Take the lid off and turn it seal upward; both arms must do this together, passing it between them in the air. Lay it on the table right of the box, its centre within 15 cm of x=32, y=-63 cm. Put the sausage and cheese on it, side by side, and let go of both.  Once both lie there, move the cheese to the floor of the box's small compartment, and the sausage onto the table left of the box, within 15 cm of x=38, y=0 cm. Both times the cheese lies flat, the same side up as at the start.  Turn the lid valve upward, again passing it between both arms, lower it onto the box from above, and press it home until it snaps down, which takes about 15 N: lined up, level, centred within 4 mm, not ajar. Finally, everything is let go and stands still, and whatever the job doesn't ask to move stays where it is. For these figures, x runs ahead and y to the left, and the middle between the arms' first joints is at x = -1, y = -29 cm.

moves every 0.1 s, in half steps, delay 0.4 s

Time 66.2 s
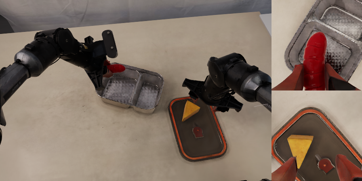C560 R551654331508599514587500450053 L476644355541587528526518405026

R477504495498506500500 L423520501496492499490
R482504496 L439516502498494500490
R486506496 L439518500498494498490
R488506496498504498500 L436522495496494497490
R486506496 L424526492494492499490
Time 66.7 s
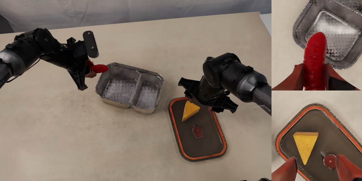C560 R548653330507599514585501447053 L462648356538588528530517406026

R488506496 L442520494496494499490
R488506496498504498500 L443522490496494497490
R488506496 L440528484494494497490
R486506496 L428536480492492497490
R490506497496502497500 L445526486494494497490
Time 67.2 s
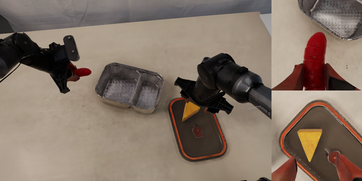C560 R545653330508599515583502445053 L448652356537589527534514407026

R488506496496504499500 L448528483494494497490
R488506496 L445536476492494497490
R487506494498504500500 L438546469488492496490
R487506494 L436556469488492496490
R489506494 L440566467489492494490
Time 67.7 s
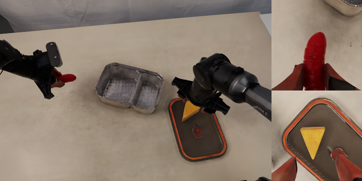C560 R543653330508599515582502443053 L436657353536590526538511408026

R490506497 L461554474491494495490
R490506497496502497500 L478554483493496495490
R490506497 L489554490495496495490
R492508497 L495550493
R493508495498502498500 L499542494
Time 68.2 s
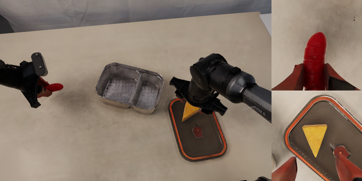C560 R541653330508599515581502441053 L424666348536590523542506409026

R494506497 L501526494498498498524
R496506497 L501516494498498498524
R496506497 L503510494496500497520
R496506497 L501508494
R496506497 L503490492
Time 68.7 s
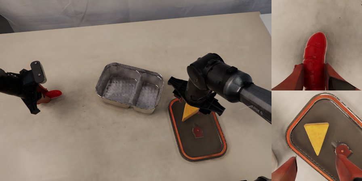C560 R540653330508599514580502440053 L421674347536590522543505410027

R498506498 L503474492
R498506498 L503474492
R498506498 L501466496
R498506498 L501466496
R498506498 L501466494
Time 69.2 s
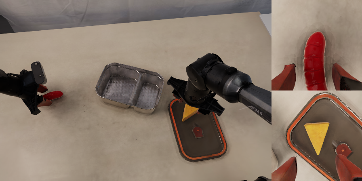C560 R540653329508599514580502440053 L421674347536590522543505410048

R500504498 L501470494
R500504498 L501474494
R500504498 L501478496
R500504498 L499478496
R500504498 L499478496
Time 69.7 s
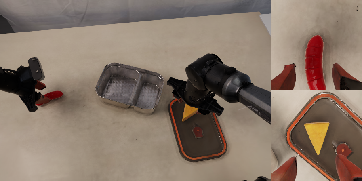C560 R540653329509599514580502440053 L421668347537590522543504410048

R500504498 L499478494
R500504498 L501484494
L501490496
L501494496
L501494496
